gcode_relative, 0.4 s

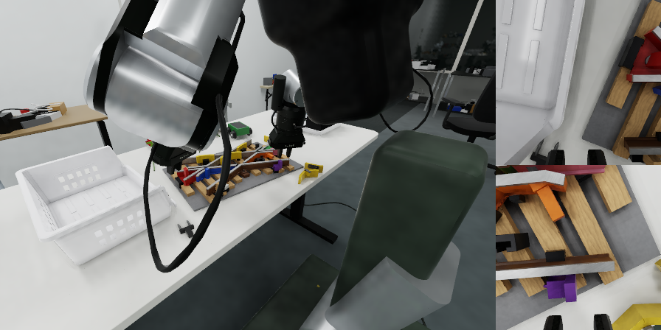R 141 -105 86, 20 -14 -97, -57 -82 0, 25. L 234 265 142, 25 7 -96, 23 -97 -1, 18. Camera -295 509 447, 62 -62 -48, -70 -71 0

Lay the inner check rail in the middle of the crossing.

T1 G91 G1 X-19.5 Y1.6 Z0.9 A2.3 B2.2 C-6.9 S25.2
T2 G91 G1 X0.0 Y0.0 Z0.0 A0.0 B0.0 C0.0 S17.1
